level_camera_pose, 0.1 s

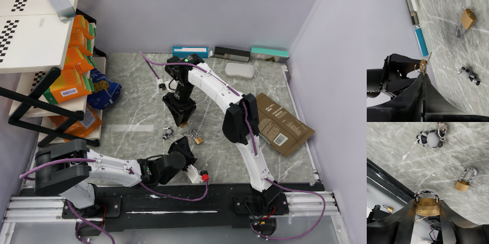R 24 817 501, -24 95 -22, 72 32 61, 37. L 45 811 409, 59 36 72, -28 93 -24, 2. Camera 943, 4 86 52, 100 -4 0
R506704375476595478572532561037 L511703352559536572472593476002

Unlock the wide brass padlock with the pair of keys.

R506704375476595478572532561000 L516703354564535568473594477000
